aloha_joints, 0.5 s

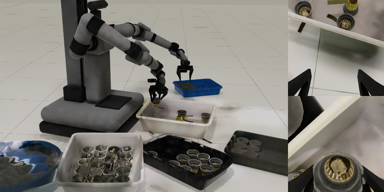R joints -60 -18 -98 -66 7 21 -58, 266 222 150, -26 8 -96, 59 80 -9, 56. L joints -9 84 -17 -81 29 -15 -69, 392 461 225, 20 -54 -82, -93 -36 1, 61. Camera 890 -1644 893, -33 88 -34, 94 35 0
[-0.159, 1.464, -0.305, -1.419, 0.515, -0.263, -1.202, 0.68, -1.040, -0.308, -1.711, -1.156, 0.122, 0.370, -1.004, 0.63]

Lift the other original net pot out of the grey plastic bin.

[-0.149, 1.468, -0.314, -1.431, 0.552, -0.285, -1.200, 0.76, -1.048, -0.223, -1.680, -1.218, 0.153, 0.338, -0.969, 0.17]
